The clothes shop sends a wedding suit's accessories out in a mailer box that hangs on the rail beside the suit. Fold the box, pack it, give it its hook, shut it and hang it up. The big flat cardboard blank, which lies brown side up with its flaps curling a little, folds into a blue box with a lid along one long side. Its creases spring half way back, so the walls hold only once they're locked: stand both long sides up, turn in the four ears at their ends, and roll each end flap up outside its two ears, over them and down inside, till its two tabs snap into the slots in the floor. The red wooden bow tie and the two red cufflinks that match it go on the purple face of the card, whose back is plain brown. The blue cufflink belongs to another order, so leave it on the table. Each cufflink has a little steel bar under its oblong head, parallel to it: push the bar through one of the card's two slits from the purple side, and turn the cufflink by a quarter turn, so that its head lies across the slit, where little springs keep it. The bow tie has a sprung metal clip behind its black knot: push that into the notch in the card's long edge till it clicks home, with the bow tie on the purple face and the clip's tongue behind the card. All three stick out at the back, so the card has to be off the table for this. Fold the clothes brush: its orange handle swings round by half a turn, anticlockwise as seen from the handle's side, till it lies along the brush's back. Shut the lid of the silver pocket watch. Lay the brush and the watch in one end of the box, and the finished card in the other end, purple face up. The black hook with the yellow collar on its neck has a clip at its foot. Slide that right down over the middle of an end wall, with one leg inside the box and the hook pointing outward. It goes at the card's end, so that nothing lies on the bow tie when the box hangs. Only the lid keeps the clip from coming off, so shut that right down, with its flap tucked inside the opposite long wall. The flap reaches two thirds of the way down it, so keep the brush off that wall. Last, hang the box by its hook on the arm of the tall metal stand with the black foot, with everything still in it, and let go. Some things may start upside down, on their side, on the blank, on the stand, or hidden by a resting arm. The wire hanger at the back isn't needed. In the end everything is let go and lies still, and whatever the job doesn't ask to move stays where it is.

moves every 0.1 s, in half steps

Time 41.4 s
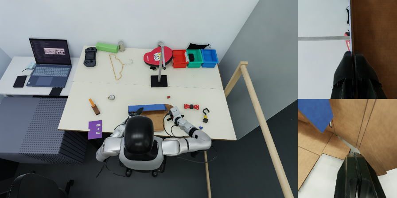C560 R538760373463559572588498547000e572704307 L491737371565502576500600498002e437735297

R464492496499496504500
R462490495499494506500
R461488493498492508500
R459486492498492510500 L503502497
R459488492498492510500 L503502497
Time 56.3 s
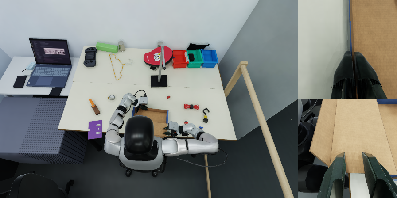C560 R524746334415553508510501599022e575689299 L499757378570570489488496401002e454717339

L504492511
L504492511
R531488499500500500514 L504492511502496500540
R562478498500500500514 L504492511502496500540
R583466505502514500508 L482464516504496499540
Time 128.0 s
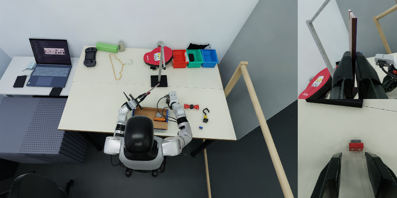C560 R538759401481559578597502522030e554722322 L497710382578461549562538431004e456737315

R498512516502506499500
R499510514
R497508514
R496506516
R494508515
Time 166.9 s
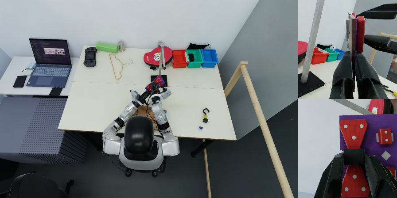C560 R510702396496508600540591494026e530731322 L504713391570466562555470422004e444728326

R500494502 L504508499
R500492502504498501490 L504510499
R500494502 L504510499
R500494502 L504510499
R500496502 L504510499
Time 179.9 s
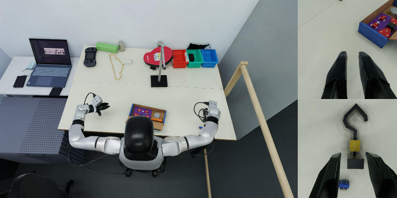C560 R599749363509592539597500477032e573694312 L436732374572550547556498417014e413696308

hold
hold
hold
R505520505502502500505
R510538511504502499505
R511538513506502499500
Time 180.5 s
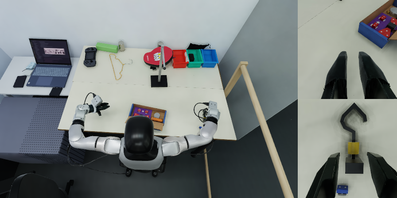C560 R600752364510591540597500475036e572696313 L436732374572550547556498417014e413696308

R508536510
R508532508
R508528508502500499500
R506522508
R503514503
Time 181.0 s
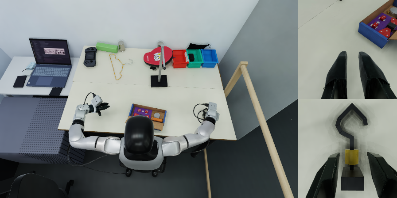C560 R601758366510590542597501474037e570700317 L436732374572550547556498417014e413696308

R500516502
R500514508
R500518508
R503518507
R503514503
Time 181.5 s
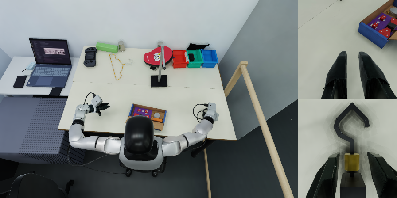C560 R602761367510590542597501474037e568701320 L436732374572550547556498417014e413696308

R501508502
R500504500
R496504501
R493504503
R496504501
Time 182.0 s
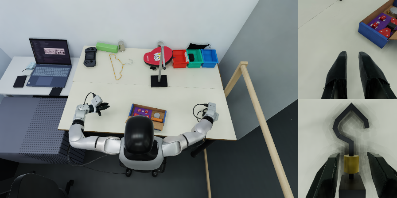C560 R602761367510590542597501475037e568702321 L436732374572550547556498417014e413696308

R496504499
R498504500
hold
hold
hold
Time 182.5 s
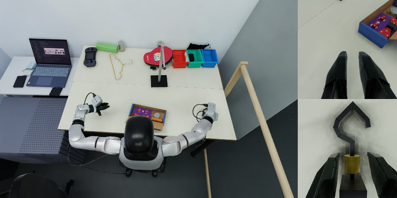C560 R602762367510590542597500475037e568702321 L436732374572550547556498417014e413696308

hold
R496502499500500500472
R494502499500500500472
R494502501500500500484
R496500501502502500490
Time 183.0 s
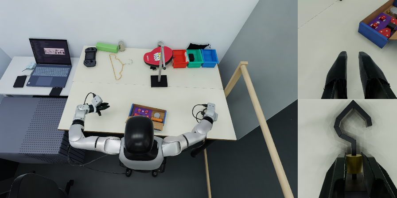C560 R601762367511590541597500475019e568702319 L436732374572550547556498417014e413696308

R498490501501502502490
R496480501500500502490
R496446501
R495416503
R457398508501486502490
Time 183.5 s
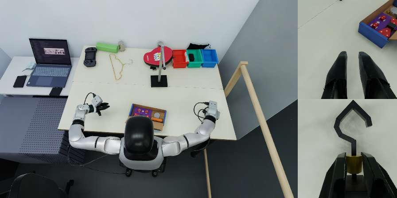C560 R601752366512591540597499475019e571697317 L436732374572550547556498417014e413696308

R426392509501476502490
R386398514503462505490
R372408511501458504490
R359418514503452505490
R355424513501450502490
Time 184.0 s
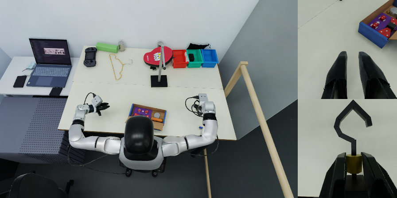C560 R578733368499591542600500503019e573687312 L436732374572550547556498417014e413696308

R354434510501450502490
R354440509501450502490
R351454504500448502490
R351460504500446502490
R352472502500446502490
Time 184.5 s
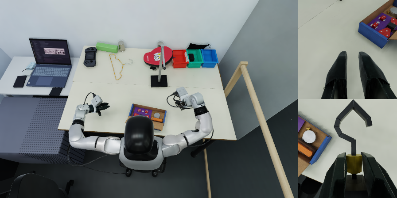C560 R546722371482590539591500542019e568685322 L436732374572550547556498417014e413696308

R352484500498448500490e462452548
R352500500498448500490e453450551
R350514501496450501490
R349538497491450502490
R351528504497450503490
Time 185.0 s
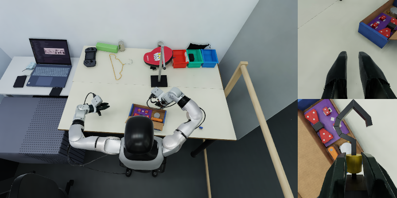C560 R513724371469592525566502575020e555680335 L436732374572550547556498417014e413696308

R358528511503452503490
R364530517506454501490
R368542520506456501490
R371550523508456502490
R378564522507458504490
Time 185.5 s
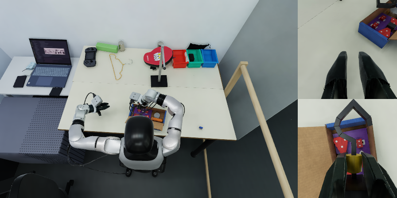C560 R482737371461592510533504594020e534685345 L436732374572550547556498417014e413696308

R384574522507460504490
R433546523508478502490
R476516523508492502490
R501494515
R495492505
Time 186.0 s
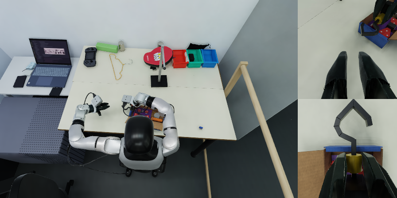C560 R471745374459591507521502598020e522690346 L436732374572550547556498417014e413696308

R493492503
R492492500
R494492501
R494494501
R496496501
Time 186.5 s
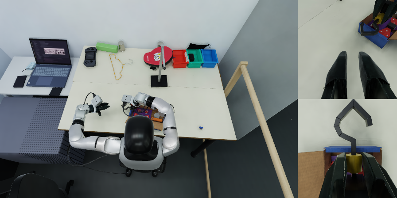C560 R471745374459591507521501598020e522690346 L436732374572550547556498417014e413696308

R498496501
R496496499
hold
hold
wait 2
R496502501
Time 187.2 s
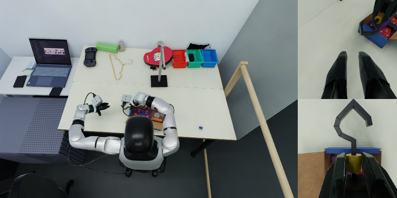C560 R470744374458591507520501598020e521690346 L436732374572550547556498417014e413696308

R489504502500502502490
R486504505
R486504507501502504490
R486506507
R486506507501502504490
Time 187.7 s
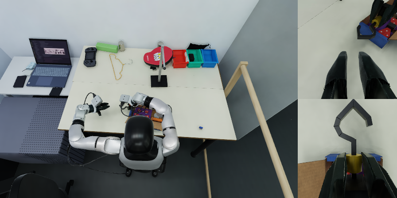C560 R467745374457590508521501598020e519690345 L436732374572550547556498417014e413696308

R489506504
R490508506501504502490
R491510504
R488510505499504504490
R488510505
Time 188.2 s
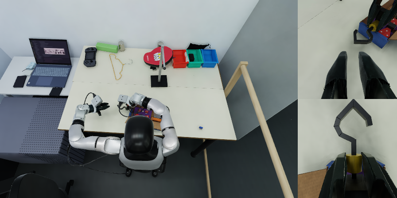C560 R463745375455589509522502598020e516692344 L436732374572550547556498417014e413696308

R488510505501504504490
R490510506
R493514504
R495518505
R499520506
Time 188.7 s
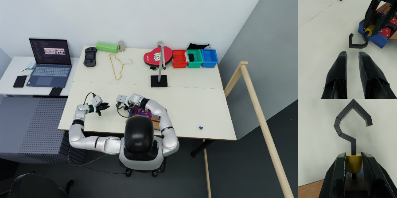C560 R460747375453587510523501597020e513693344 L436732374572550547556498417014e413696308

R501518502
R505520503
R508522502
R506524501
R506522501
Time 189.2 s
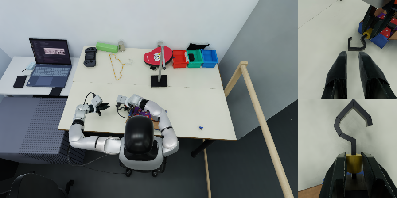C560 R460750376452587510523502597020e512695343 L436732374572550547556498417014e413696308

R506524499
R508522502
R506522501
R506524501
R504522499499500496490
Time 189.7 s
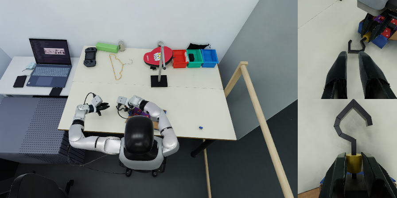C560 R460753375453588510524502597020e511697342 L436732374572550547556498417014e413696308

R504520499
R506522501
R506520501
R506520501
R506522499
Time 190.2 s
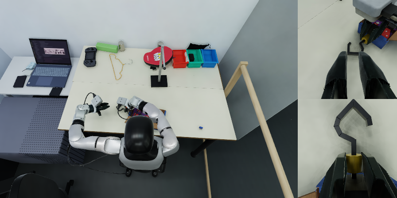C560 R460756376453588510524502597020e509698341 L436732374572550547556498417014e413696308

R506524499501500496490
R506526499
R507528497499498494490
R508528500
R500500500500500500490
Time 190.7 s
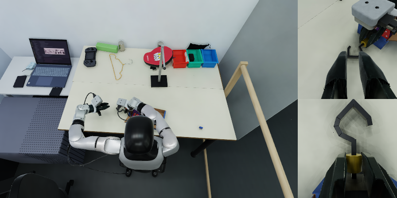C560 R459759376454588510524502597020e506700339 L436732374572550547556498417014e413696308

R500500500
R501502496
R500506498
R500506498
R502506499
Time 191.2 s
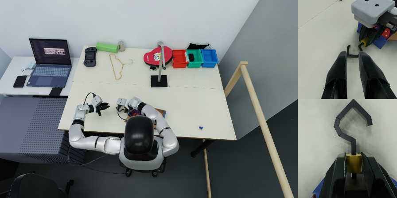C560 R459758376453588510524502597020e507700340 L436732374572551547556498417014e413696308

R502506499500500498519
R502506499500500498519
R506506501499500496513
R504504499
R504502501
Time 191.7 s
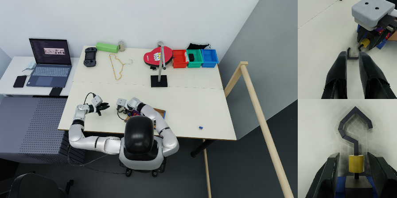C560 R459759375454588509524503597037e506700339 L436732374572551547556498417014e413696308

R505500505
R503500505
hold
hold
R503482497
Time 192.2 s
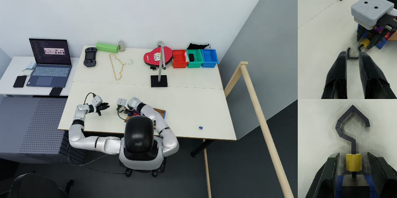C560 R460759376455589510524502597037e507700340 L436732374572551547556498417014e413696308

R509464496
R516442492
R509430478
R523412471503496507500
R534400463508494510500
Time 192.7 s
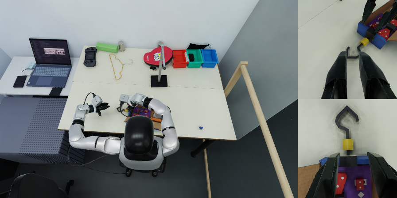C560 R467745377455588514525498597037e520691344 L436732374572551547556498417014e413696308

R555392449519488515500
R560388436526482519500
R569396424531478524500
R582404425535478525500e642498445
R587420420539476526500e644508413
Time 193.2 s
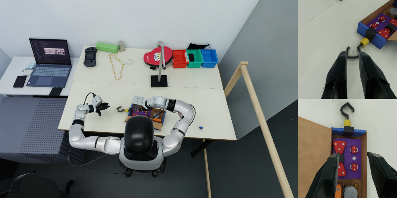C560 R488725366444578527519481596037e551684337 L436732374572551547556498417014e413696308

R592426425547476526500
R595436430553474527500
R595450422553470527500
R596466424559468526500
R584470421563462527500
